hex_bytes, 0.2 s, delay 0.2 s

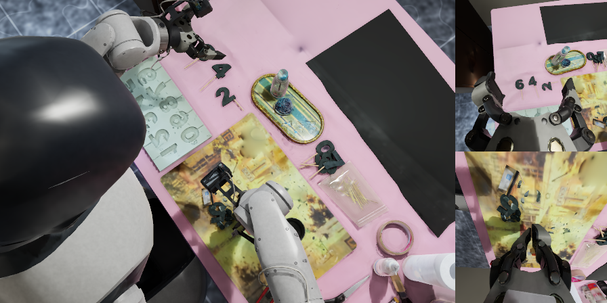R 41 1136 153, -13 98 17, 72 -2 69, 1. L -37 985 539, 73 57 38, 46 -1 -89, 121. Camera 1206, 0 97 25, 100 0 0

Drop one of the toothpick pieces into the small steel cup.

6ED87D77E7D58E088AFFF800800800800800800000
